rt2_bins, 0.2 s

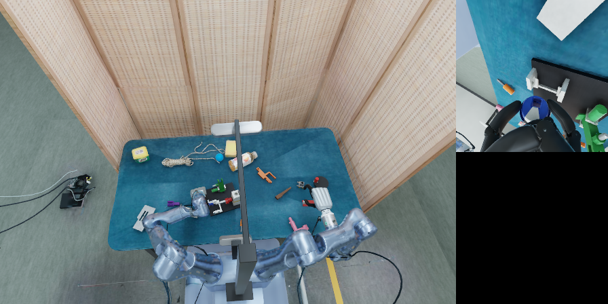R 319 -365 194, 36 71 -60, 85 0 52, 48, tips -35 95 118, -52 130 136, -52 87 95, -55 85 65, -70 83 53. L 345 130 88, -27 -58 -76, 88 18 -45, 34, tips 21 99 116, 45 123 139, 38 76 82, 48 74 63, 62 70 51. Camera -181 36 1406, 54 -2 -84, -6 -100 -1

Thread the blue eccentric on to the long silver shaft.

0 128 128 128 128 128 128 109 128 128 128 128 128 128 128 128 128 128 128 128 128 128 128 128 127 123 129 132 131 255 128 128 128 128 128 128 128 128 128 128 128 128 128 128 128
